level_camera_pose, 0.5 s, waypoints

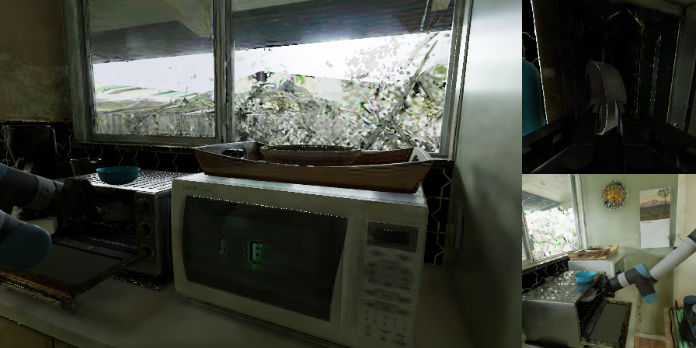R -449 234 801, 33 45 83, -17 89 -42, 17. Camera 428, 0 16 99, 100 -1 0
R388558450533545583483589458017

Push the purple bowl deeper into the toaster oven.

R390560456536524590491597478017
